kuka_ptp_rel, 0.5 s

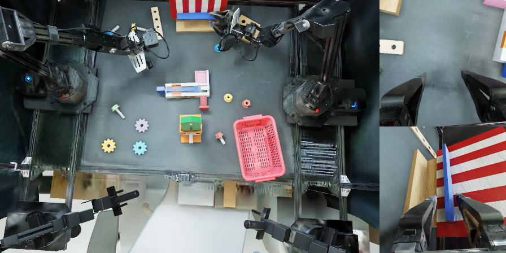R joints -46 26 43 -23 -59 -63, 303 -71 77, 42 89 -20, 37 4 93, 31. L joints 23 -6 53 4 14 -3, 135 161 46, 20 -45 -87, -93 -38 -2, 59. Camera -311 -21 1048, 18 1 -98, 6 -100 0

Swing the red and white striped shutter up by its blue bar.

R: PTP_REL {A1 -0.09, A2 -0.29, A3 0.05, A4 0.03, A5 0.06, A6 -0.03}
R: GRIP(0.0)
